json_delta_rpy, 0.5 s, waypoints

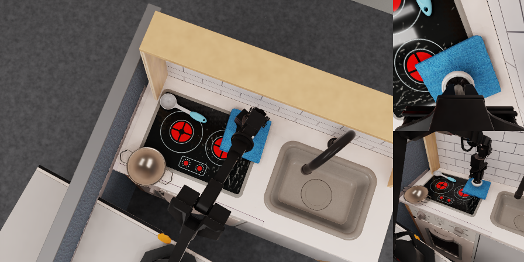R 399 -6 53, 0 1 -100, 96 -27 0, 11. Camera 116 -15 1270, 18 9 -98, 47 -88 0

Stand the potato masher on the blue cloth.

{"arm": {"position": {"x": -0.4, "y": -1.0, "z": -8.6}, "rotation": {"roll": -0.5, "pitch": -0.3, "yaw": 0.8}, "grip": 0.00}}
